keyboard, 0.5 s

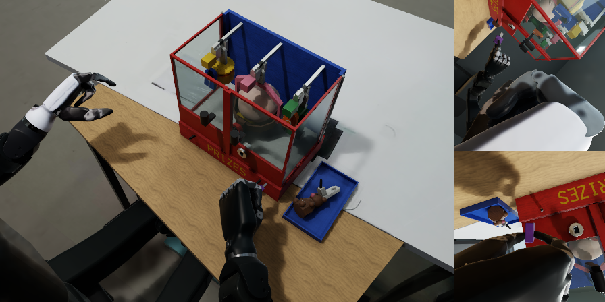R 59 720 354, 53 60 59, -62 -20 76, 12, tips -22 111 162, -23 144 179, -27 98 112, -47 103 114, -63 103 107. L -246 615 525, 95 -4 -32, 20 -70 69, 47, tips 48 103 159, 50 172 163, 42 111 102, 62 113 95, 78 117 89. Camera 821, 0 84 54, 100 0 0

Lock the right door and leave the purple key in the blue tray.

R> d59 f3 s15 k1 e3 j15 x12 L> z6
